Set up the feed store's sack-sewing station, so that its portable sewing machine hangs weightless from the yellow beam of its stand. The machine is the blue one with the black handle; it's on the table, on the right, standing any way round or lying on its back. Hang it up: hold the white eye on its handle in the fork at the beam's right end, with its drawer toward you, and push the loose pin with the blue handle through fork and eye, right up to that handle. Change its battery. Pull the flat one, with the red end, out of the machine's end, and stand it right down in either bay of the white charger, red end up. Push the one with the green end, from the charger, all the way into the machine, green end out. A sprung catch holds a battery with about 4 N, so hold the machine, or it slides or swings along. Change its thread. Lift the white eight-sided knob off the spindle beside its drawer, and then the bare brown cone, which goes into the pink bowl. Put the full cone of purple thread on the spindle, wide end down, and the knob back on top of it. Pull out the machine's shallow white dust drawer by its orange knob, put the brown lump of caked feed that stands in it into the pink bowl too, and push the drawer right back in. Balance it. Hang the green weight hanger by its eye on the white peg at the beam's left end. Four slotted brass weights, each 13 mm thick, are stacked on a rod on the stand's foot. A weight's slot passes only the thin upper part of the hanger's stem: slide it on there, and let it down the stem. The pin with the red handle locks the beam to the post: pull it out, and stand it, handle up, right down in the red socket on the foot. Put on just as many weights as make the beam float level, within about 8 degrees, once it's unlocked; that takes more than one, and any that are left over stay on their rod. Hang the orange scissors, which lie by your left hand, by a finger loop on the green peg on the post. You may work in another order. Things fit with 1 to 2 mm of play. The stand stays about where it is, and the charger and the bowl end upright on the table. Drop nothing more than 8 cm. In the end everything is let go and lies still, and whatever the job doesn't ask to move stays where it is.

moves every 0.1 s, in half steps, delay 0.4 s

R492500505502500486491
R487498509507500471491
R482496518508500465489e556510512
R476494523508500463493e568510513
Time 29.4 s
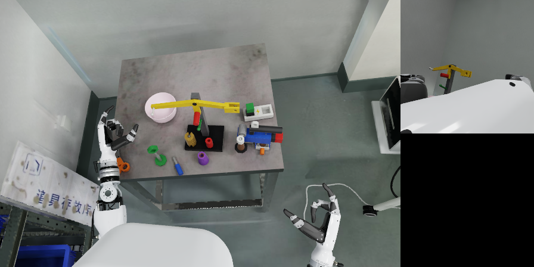C562 R537685292448443563584478549095e512713178 L409692368566463565426484566100e407719244

R470494523508496459491
R469494525510496461495
R469492525510498463493
R471490525510500465495e547508525
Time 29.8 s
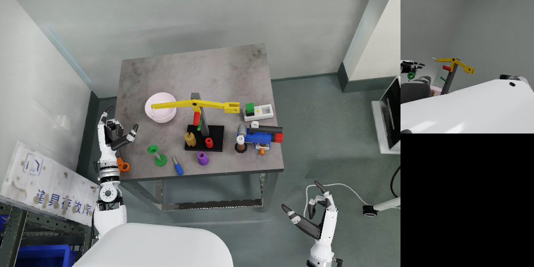C562 R534685295438452562579460547083e516714180 L409692368566463565426484566100e407719244

R471490525510500465493e555504524
R469494525508498461500
R467492528508498463494
R467488526510500463500
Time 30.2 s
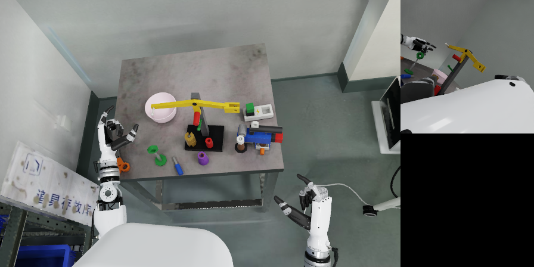C562 R527685300425469558562435545071e524717185 L409692368566463565426484566100e407719244

R467488526510500463494e540504532
R467486526510498465500e546500533
R469488525510498461494
R467488526510498463500
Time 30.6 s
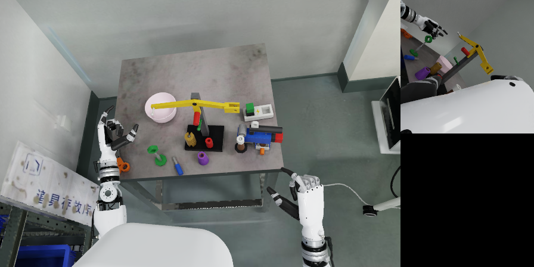C562 R522685305419486557543420542063e531718190 L409692368566463565426484566100e407719244

R467488526510500463495
R467486526510500463500
R465484526510498463494e543494542
R465486526510498463500e547492543
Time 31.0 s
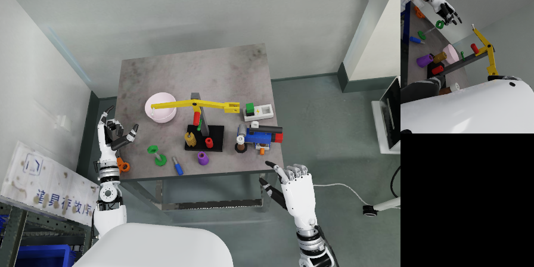C562 R515683310418505556520409537055e537718197 L409692368566463565426484566100e407719244

R469488525510500461494
R469486525510500463500
R467484526510498463495
R467484526510498463500
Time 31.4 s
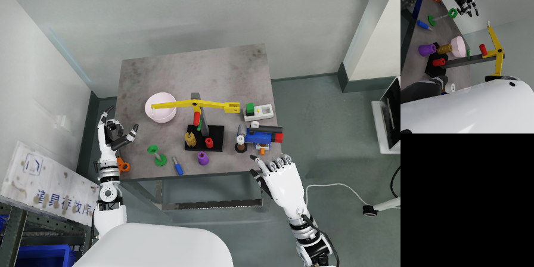C562 R508682316422525557492405531046e543718206 L409692368566463565426484566100e407719244

R467484526512500463495
R467484526512500463500
R466482524510498463500e535476563
R467482526510498463500e537472566
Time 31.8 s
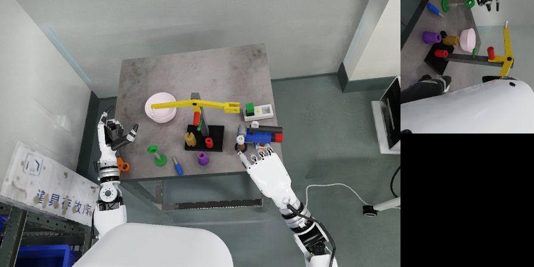C562 R502681320429541558469409527040e548717214 L409692368566463565426484566100e407719244

R471482529512500461500
R469482527512500461500
R467480528512500463500
R467478528512500463500e524456576
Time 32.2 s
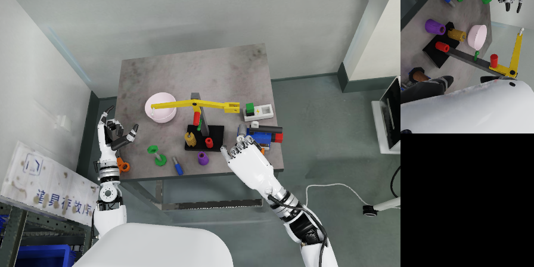C562 R495680325442555560446419521035e553714225 L409692368566463565426484566100e407719244

R467480530512498463500e526448578
R478476535514500460500
R473480533512500463500
R469478531512500464500e506440576
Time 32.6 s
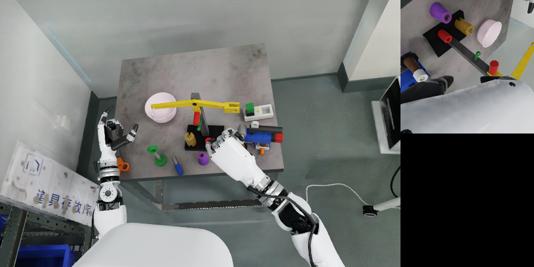C562 R486679331460566563423438516035e556708241 L409692368566463565426484566100e407719244

R467482532512500464500e508432576
R480474536514502464500
R486476524510500477500
R482482518508498481500e502452540
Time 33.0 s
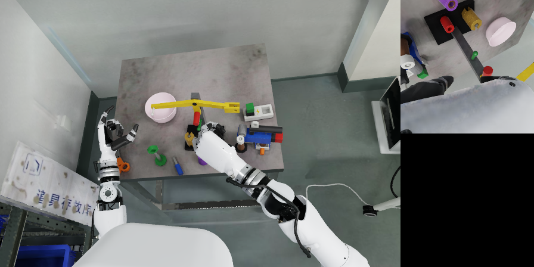C562 R481678336476571567410458513035e558700253 L409692368566463565426484566100e407719244

R482496518506500479500e506444540
R493484525508502479500
R496482519507500487500
R491492511505500489500
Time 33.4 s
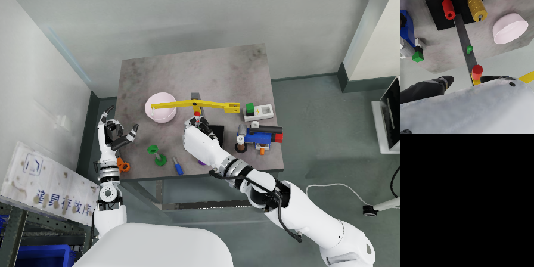C562 R475677340492570571403479510035e558689265 L409692368566463565426484566100e407719244

R491500509505500487500e508454519
R491500511503498488500e512446521
R506482521507502489500
R500492516507502489500
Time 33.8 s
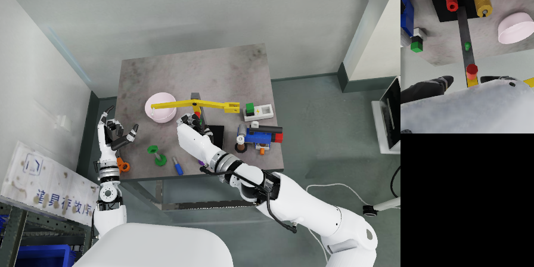C562 R474676344500568573401489510035e558682270 L409692368566463565426484566100e407719244

R495500509503500490500e501464514
R496498504e507466509
R507482509
R504492504
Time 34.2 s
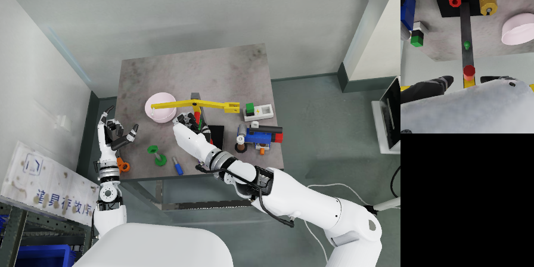C562 R473676346506566575401498510035e559675274 L409692368566463565426484566100e407719244

hold
hold
R501506508
R501512514
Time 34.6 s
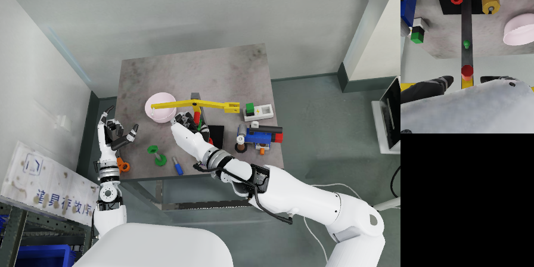C562 R472676347507566575400500510035e559671275 L409692368566463565426484566100e407719244

R501514514500500498500
R499512506e504480504
R499510506e507476505
R503494514
R503502512502500498500
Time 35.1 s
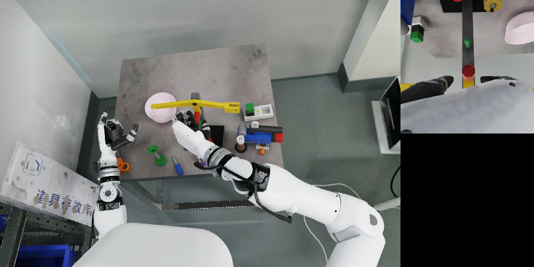C562 R473677349508565575401500510035e559671275 L409692368566463565426484566100e407719244

R501508508
R499508508
R498504504500500498495
R498502500500500498495e500490504
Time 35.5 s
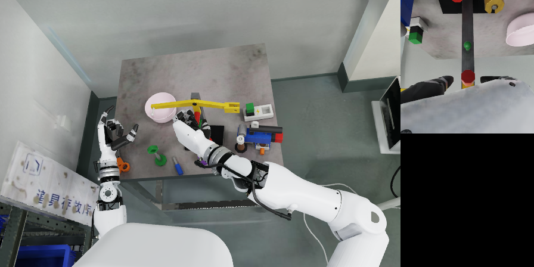C562 R473679350508565575400501510035e559669276 L409692368566463565426484566100e407719244

R498502500500500500495
R500496502500500500495
R500498500500500500495
R500498500500500500495
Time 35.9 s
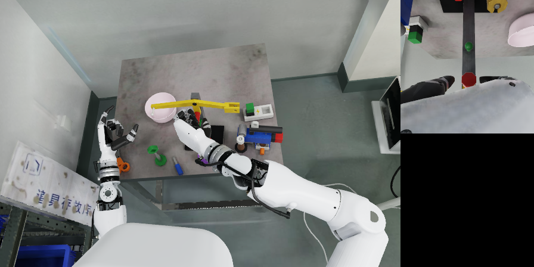C562 R473681351509566575400503510030e559668276 L409692368566463565426484566100e407719244

R500500500500500500495
R500500500500500500495
R500500500500500500495
R500500500500500500495
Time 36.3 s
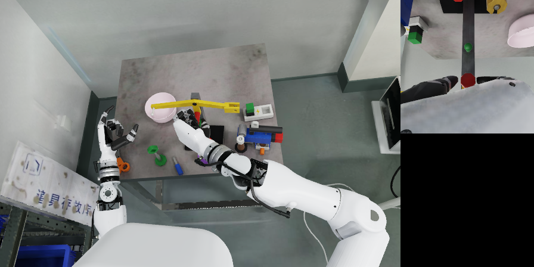C562 R473680351509566575401503510024e559668276 L409692368566463565426484566100e407719244

R500500500500500500495
R500500500500500500495
R500500500500500500495
R500500500500500500495
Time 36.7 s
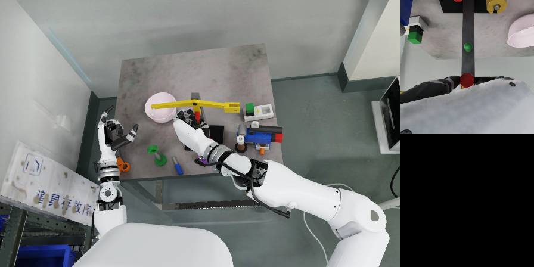C562 R473680351509565575401502510016e559668276 L409692368566463565426484566100e407719244

R500500500500500500508
hold
hold
hold
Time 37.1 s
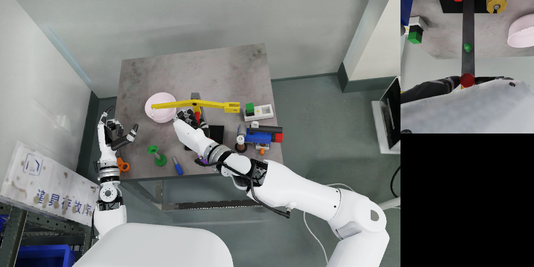C562 R473680351509565575401502510016e559667276 L409692368566463565426484566100e407719244

R499500494
R499500490
R499500488
R497500486
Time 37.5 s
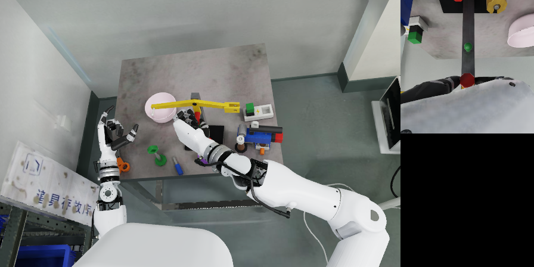C562 R473680351509565575401502510016e559667276 L409692368566463565426484566100e407719244

R497500486
R499500490
R500500496
Re504492500
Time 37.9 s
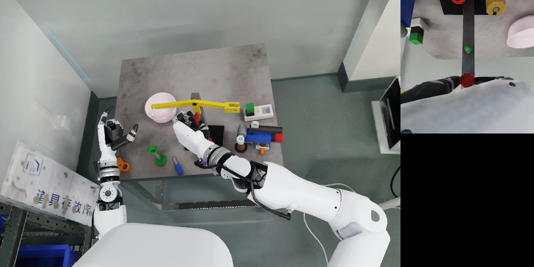C562 R472680349509565575401503510016e560668276 L409692368566463565426484566100e407719244

Re502492500
hold
hold
hold
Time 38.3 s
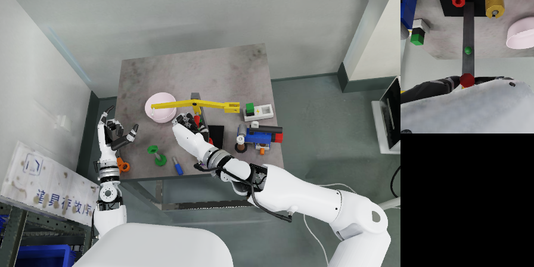C562 R472680348509565575401502510016e560667276 L409692368566463565426484566100e407719244

R497500488
R496500478
R497500476
R499502486
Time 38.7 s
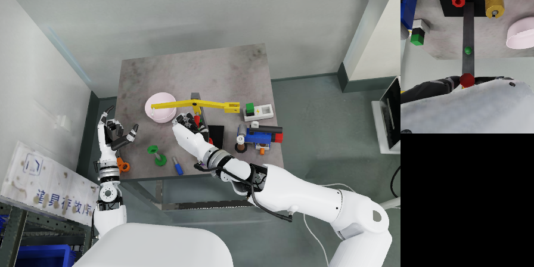C562 R472680348509565575401503510016e560667276 L409692368566463565426484566100e407719244

R499502490
R499502488
R499502486
R501502486
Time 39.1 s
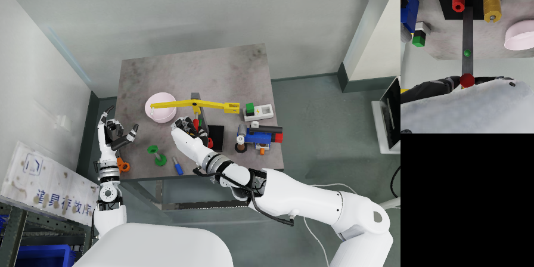C562 R472680345509565575400503510016e561667275 L409692368566463565426484566100e407719244

R501502486
R501502490
R500502496
hold
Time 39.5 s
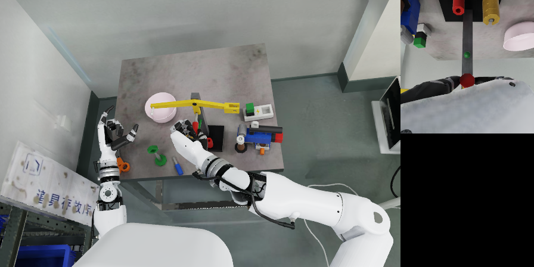C562 R471680342509565575400503510016e561668275 L409692368566463565426484566100e407719244

hold
hold
R500502500491508511500
R500504500484514520500
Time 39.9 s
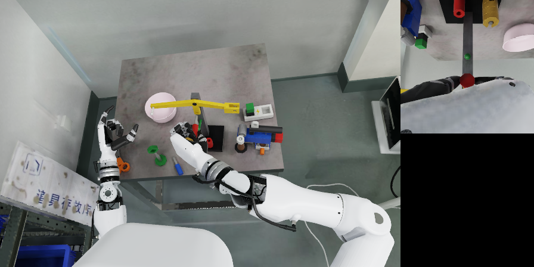C562 R471680341509565575400503510016e561668275 L409692368566463565426484566100e407719244

R502510496482518524500
R503516494485520526500
R503522488485522528500
R504524483485522530500
R504526481487520530500
R506526483487522530500
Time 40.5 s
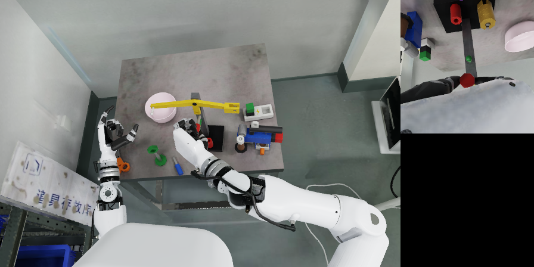C562 R473680341507574567404488523016e559672274 L409692368566463565426484566100e407719244

R506526481485522528500
R502524482485522528500
R502522482485522530500e474552481
R502524482485520530500e474552479
